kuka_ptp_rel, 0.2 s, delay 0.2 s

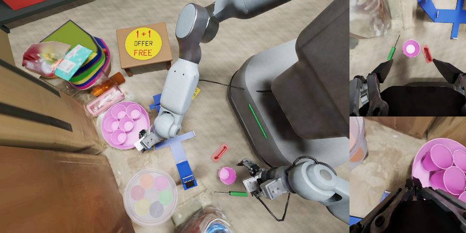R joints -25 67 -49 64 68 -28 37, 566 -133 57, 55 -5 -84, 30 -92 25, 3. L joints 87 -41 5 -132 -84 32 -69, 195 184 190, 26 -1 -97, -1 -100 1, 99. Camera 418 -16 937, -8 -19 -98, -92 39 0

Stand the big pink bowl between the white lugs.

R: PTP_REL {A1 0.99, A2 -1.71, A3 -1.33, A4 4.25, A5 2.75, A6 -0.95, A7 2.48}
R: GRIP(0.0)
L: GRIP(99.9)
